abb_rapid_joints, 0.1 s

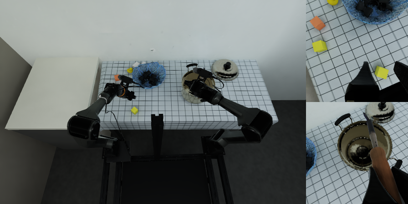R joints 44 76 -57 -40 69 89, 276 -204 258, 56 -29 -78, -50 -87 -3, 30. L joints -16 79 -45 -4 34 12, 300 199 154, 40 -19 -90, -44 -90 0, 50. Camera -197 43 1008, 46 1 -89, -3 -100 -2
T_ROB_R: MoveAbsJ [43.6,76.0,-57.2,-39.8,69.1,88.6], vmax, fine, tool0;
T_ROB_R: g_MoveTo 29.7;
T_ROB_L: MoveAbsJ [-16.4,79.5,-45.4,-4.5,34.3,12.3], vmax, fine, tool0;
T_ROB_L: g_MoveTo 49.6;

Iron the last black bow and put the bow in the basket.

T_ROB_R: MoveAbsJ [36.8,78.8,-55.4,-34.5,62.0,83.0], vmax, fine, tool0;
T_ROB_R: g_MoveTo 0.0;
T_ROB_L: g_MoveTo 50.5;
